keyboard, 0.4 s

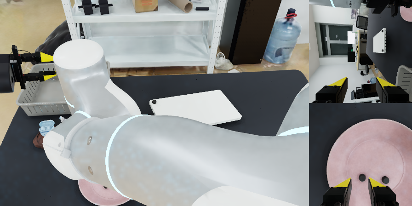R -161 649 430, -1 100 0, 33 1 -95, 27. L -311 446 622, 93 17 33, -17 98 -5, 46. Camera 704, -1 70 72, 100 1 0

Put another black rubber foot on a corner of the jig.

R> a1 f4 s3 x1
